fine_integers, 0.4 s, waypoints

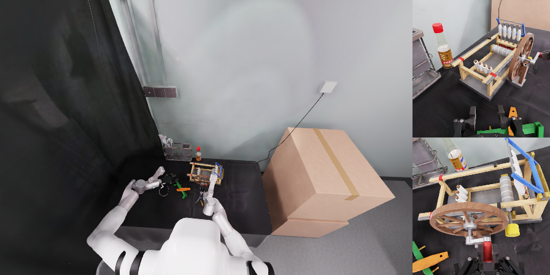R 494 -18 118, 78 11 -62, -5 -97 -24, 13. L 537 216 130, 54 -75 -38, -81 -59 0, 35. Camera -54 -29 1213, 69 3 -73, 7 -100 3
49412,-1841,11751,-26521,2251,-12535,1303,53744,21601,12988,20077,-10306,13534,3486

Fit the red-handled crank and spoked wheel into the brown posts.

49411,-1907,10548,-26559,2237,-12506,0,53827,21641,12965,20080,-10330,13563,3632
